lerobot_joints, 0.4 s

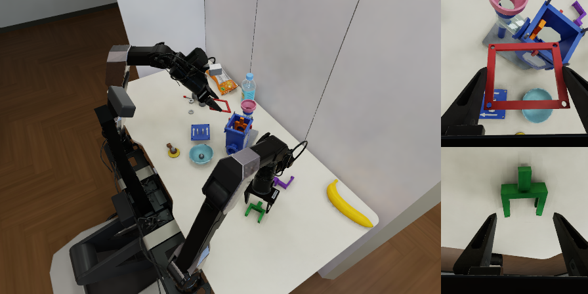R joints 9 123 -103 83 -6 -16, 297 -292 54, -17 -14 -98, 46 -88 5, 69. L joints -38 113 -115 50 0 -19, 357 56 212, 56 -40 -72, -38 -90 20, 87. Camera -15 -563 831, 34 54 -77, 85 -53 0
{"right_j1.pos": 8.8, "right_j2.pos": 122.9, "right_j3.pos": -103.5, "right_j4.pos": 83.1, "right_j5.pos": -6.0, "right_j6.pos": -16.1, "right_grip.pos": 71, "left_j1.pos": -37.8, "left_j2.pos": 113.1, "left_j3.pos": -115.2, "left_j4.pos": 49.9, "left_j5.pos": 0.5, "left_j6.pos": -19.2, "left_grip.pos": 89}

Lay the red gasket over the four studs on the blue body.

{"right_j1.pos": 8.8, "right_j2.pos": 122.9, "right_j3.pos": -103.5, "right_j4.pos": 83.1, "right_j5.pos": -6.0, "right_j6.pos": -16.1, "right_grip.pos": 72, "left_j1.pos": -37.7, "left_j2.pos": 115.8, "left_j3.pos": -115.5, "left_j4.pos": 40.0, "left_j5.pos": -7.4, "left_j6.pos": -6.8, "left_grip.pos": 48}
